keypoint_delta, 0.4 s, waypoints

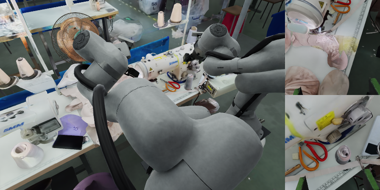R 298 621 904, -4 84 55, 100 1 6, 76. L -65 532 677, 34 78 51, 85 -4 -52, 88. Camera 877, 0 70 71, 100 0 0

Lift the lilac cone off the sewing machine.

R498599511545502518523501473 L489530535523488422601481497
